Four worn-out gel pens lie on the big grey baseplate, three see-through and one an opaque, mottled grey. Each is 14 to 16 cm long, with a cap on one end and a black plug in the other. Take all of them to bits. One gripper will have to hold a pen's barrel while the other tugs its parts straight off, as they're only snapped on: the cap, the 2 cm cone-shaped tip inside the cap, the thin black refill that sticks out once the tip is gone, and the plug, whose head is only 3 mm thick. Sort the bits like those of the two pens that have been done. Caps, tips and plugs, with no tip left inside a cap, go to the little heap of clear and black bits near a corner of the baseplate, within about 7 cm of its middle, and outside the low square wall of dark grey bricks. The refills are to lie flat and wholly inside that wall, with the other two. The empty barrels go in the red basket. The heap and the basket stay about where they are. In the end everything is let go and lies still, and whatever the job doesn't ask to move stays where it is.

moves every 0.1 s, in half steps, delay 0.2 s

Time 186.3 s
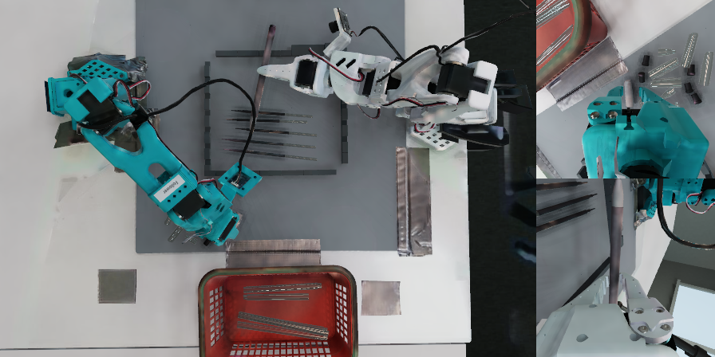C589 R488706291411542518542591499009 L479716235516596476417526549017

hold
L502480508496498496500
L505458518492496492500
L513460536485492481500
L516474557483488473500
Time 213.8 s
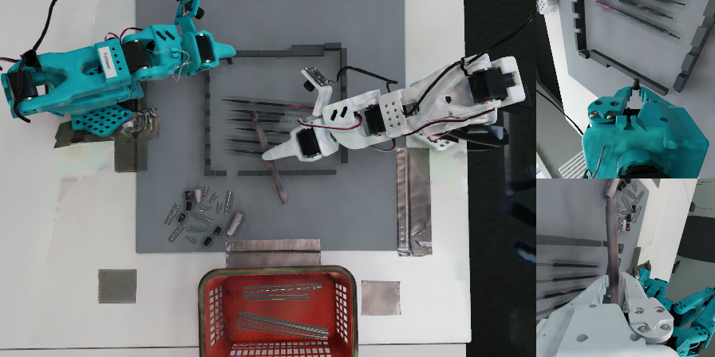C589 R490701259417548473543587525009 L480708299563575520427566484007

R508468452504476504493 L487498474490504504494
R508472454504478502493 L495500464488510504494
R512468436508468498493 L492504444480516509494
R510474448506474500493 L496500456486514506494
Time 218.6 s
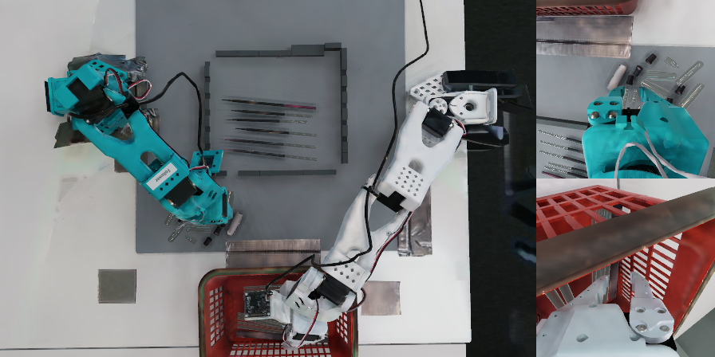C589 R499710197468580449496553585018 L476717241516596477401514491016

R507434516484510501500 L509474538496482496500
R506442514484508501500 L507484540498482498500
R503448526484512501500 L506488548500480498500
R501450542484516499500 L508486558498474498500
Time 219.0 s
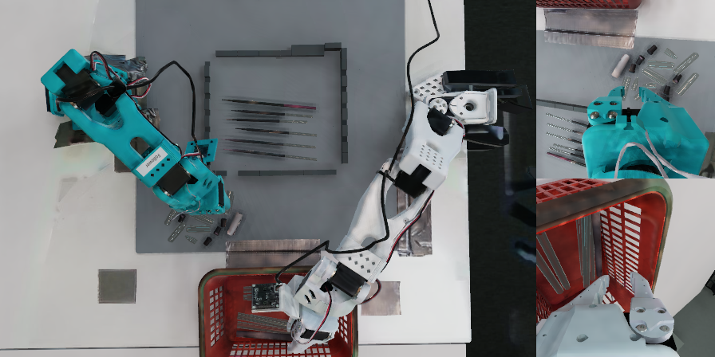C589 R501696199463572441497562578018 L476711245519595476402516484016

R492458556484520499500 L510488566498470498500
R486472562484524499500 L508488564500468498500
R482490571486528498500 L506490564500468498500
R481494577486528498500 L508490564498466496500
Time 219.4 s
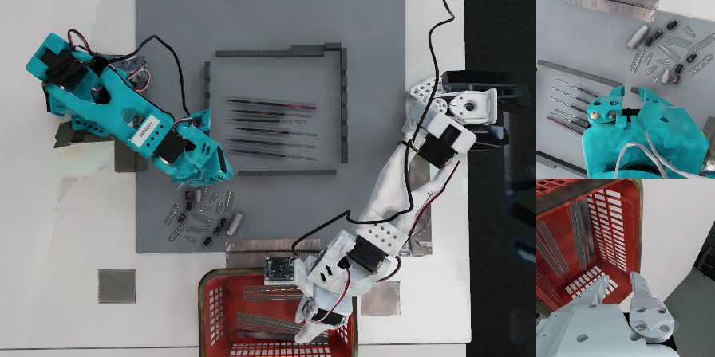C589 R502688208457565438504571571018 L478708257524595480407516466016

R484500551494520498500 L505494540500478498500
R486500546494518500500 L503494532500482500500
R486502554492522498500 L503494538500478500500
R484502555492524498500 L503492538500478498500
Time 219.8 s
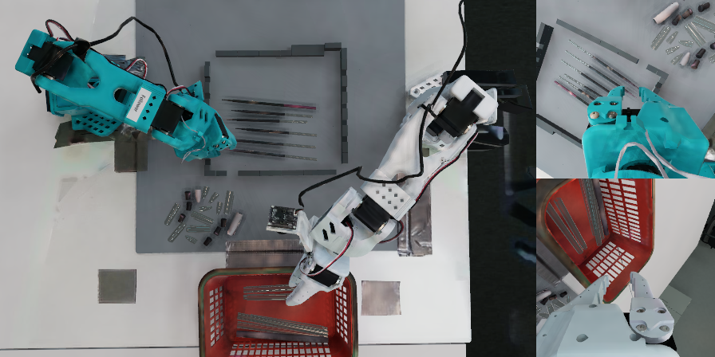C589 R500687218449561440513575565018 L479707266528595484414517451016

R489502536494516500500 L499496526500486500500
R491502532496514500500 L500498512500494500500
R491502532494514500500 L500500506
R491502532494514498500 L500500506
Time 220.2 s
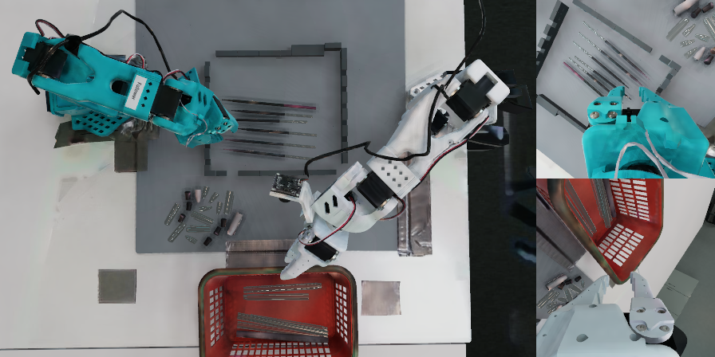C589 R498687225443559443520577560018 L479706270531594487420518443016

R493504526496512498500 L498500506
R493504524496510498500 L498500504
R493504524496510498500
R493504524496510500500
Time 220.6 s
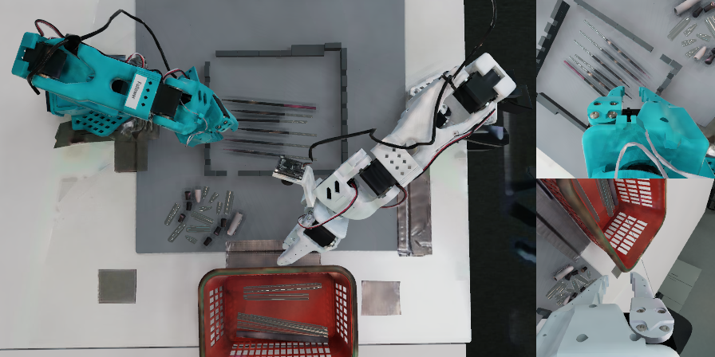C589 R497687229440558445523579557018 L479706270531594487420518443016

R493504522496510500500
R495504518498510498500
R496504512498506498500
R498504510
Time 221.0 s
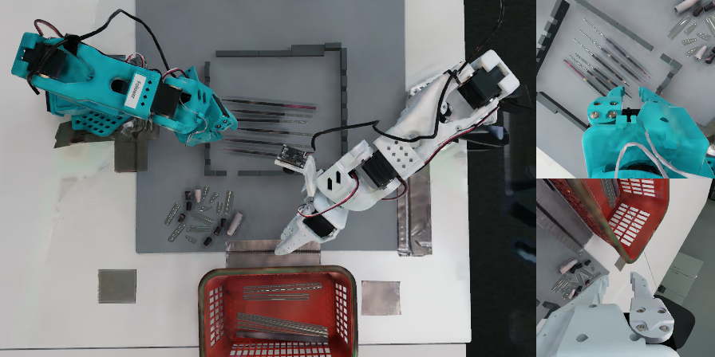C589 R496686232437556446525580555018 L479706271531594487420518442016

R498506510500506496500
R498506508
R496504508
R498504506
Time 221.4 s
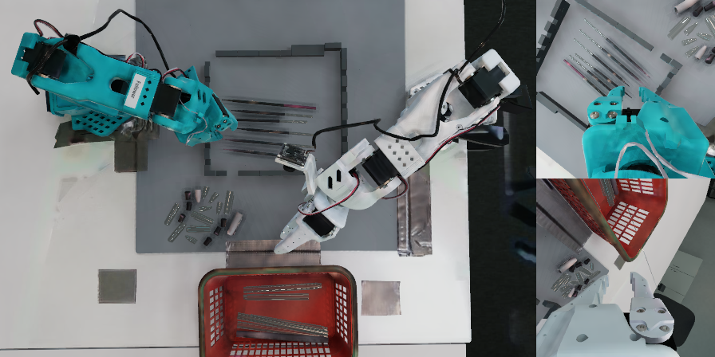C589 R496686232437556446525580554018 L479706271531594487420518442016

R500504504
hold
hold
hold
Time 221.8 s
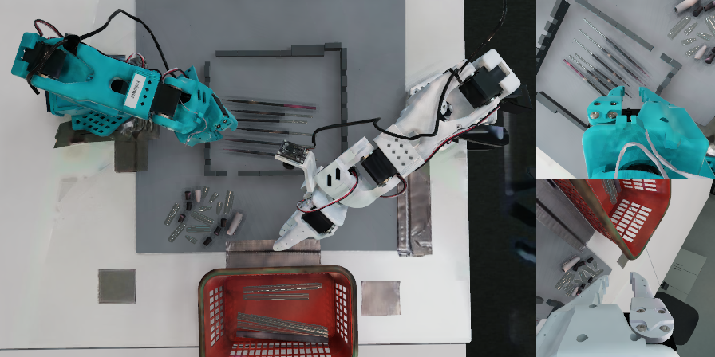C589 R496687233437557447527580554018 L479706271530594487420518442016

hold
hold
hold
hold
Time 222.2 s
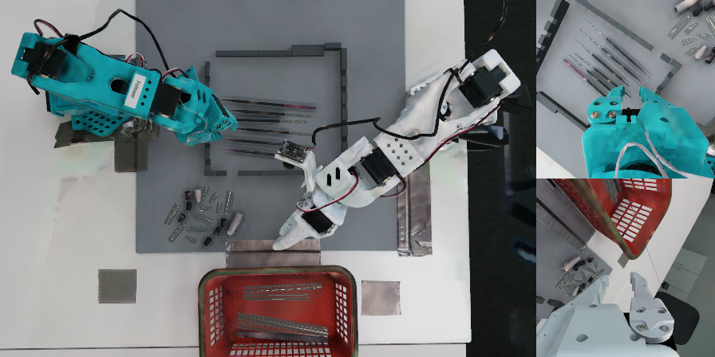C589 R496687233437557448527580554018 L479706271530594487420518442016

hold
hold
hold
hold
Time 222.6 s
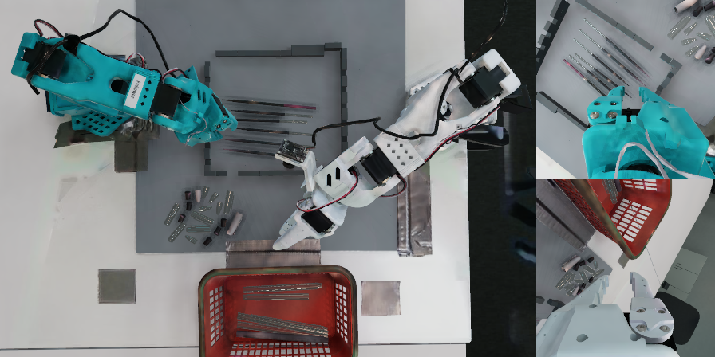C589 R496687233437557448527580554018 L479706271530594487420518442016

hold
hold
hold
hold
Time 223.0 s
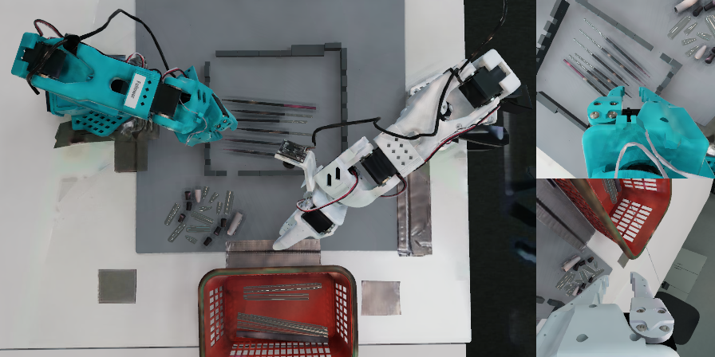C589 R496687233437557448527580554018 L479706271530594487420518442016

done
